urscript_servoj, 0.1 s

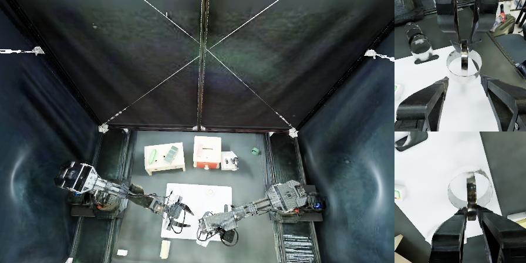R joints 18 18 -10 0 81 -140, -138 -38 149, 1 -1 -100, -93 36 -1, 12. L joints -11 -6 46 25 -17 -20, -110 31 155, -30 -85 -43, -94 33 0, 41. Camera -210 16 1240, 46 -1 -89, 2 -100 2
servoj([0.3136, 0.3210, -0.1710, -0.0055, 1.4186, -2.4451]) # right
rq_move(207) # right
servoj([-0.1883, -0.1060, 0.7990, 0.4379, -0.3031, -0.3547]) # left
rq_move(87) # left

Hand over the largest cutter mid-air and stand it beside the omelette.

servoj([0.3171, 0.3113, -0.1734, -0.0054, 1.4207, -2.4455]) # right
rq_move(255) # right
servoj([-0.1913, -0.0971, 0.8027, 0.4374, -0.3097, -0.3557]) # left
rq_move(82) # left
